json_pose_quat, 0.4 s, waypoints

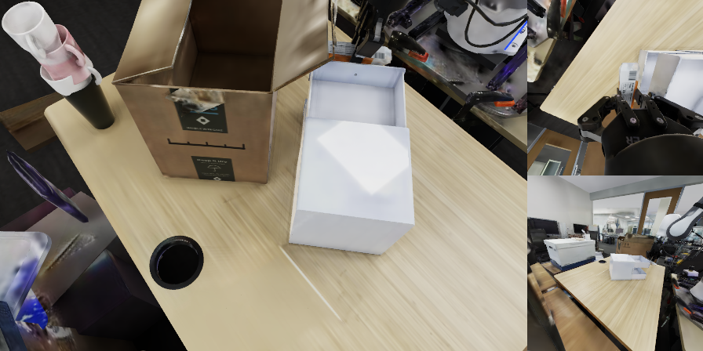R 354 -93 134, 11 -9 -99, 76 65 3, 34. Camera 819 174 620, -30 -34 -89, -75 66 0
{"arm": {"position": [0.354, -0.093, 0.134], "rotation": [0.071, 0.416, 0.907, -0.019], "gripper": 0.034}}

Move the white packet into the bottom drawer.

{"arm": {"position": [0.378, -0.081, 0.134], "rotation": [0.077, 0.416, 0.906, -0.015]}}
